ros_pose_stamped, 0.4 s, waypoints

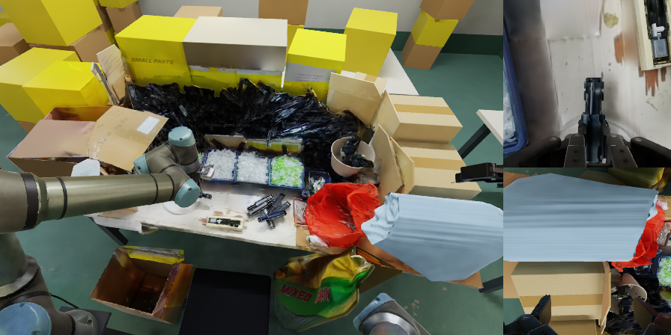R 375 -533 429, 49 2 -87, 1 100 2, 88. L 515 222 52, -2 1 -100, -99 15 2, 18. Camera 0 -55 864, 64 7 -77, 10 -99 0
right_pose: {position: {x: 0.3750, y: -0.5329, z: 0.4292}, orientation: {x: 0.007, y: 0.968, z: 0.010, w: 0.251}}
right_gripper: {position: 0.0876}
left_pose: {position: {x: 0.5154, y: 0.2225, z: 0.0519}, orientation: {x: 0.652, y: -0.758, z: -0.008, w: 0.006}}
left_gripper: {position: 0.0176}

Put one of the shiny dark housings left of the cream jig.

left_pose: {position: {x: 0.5059, y: 0.2680, z: 0.0464}, orientation: {x: 0.708, y: -0.706, z: -0.002, w: 0.000}}
left_gripper: {position: 0.0005}
